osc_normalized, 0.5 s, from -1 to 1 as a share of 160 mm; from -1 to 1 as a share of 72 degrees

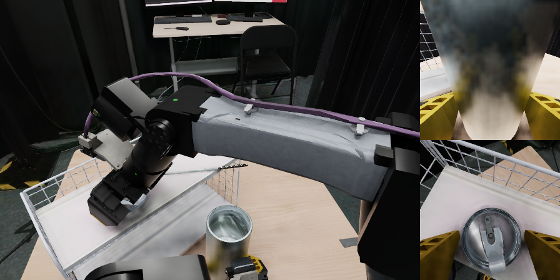R 280 124 226, 31 48 -82, 85 -53 0, 93. L 211 -61 44, 100 9 -3, 8 -100 -3, 86. Camera -72 11 595, 79 -11 -60, -14 -99 -1

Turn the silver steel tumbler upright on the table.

[0.003, -0.004, 0.005, -0.001, -0.003, -0.002, -0.99, 0.008, 0.004, -0.006, -0.002, 0.000, 0.000, -0.29]
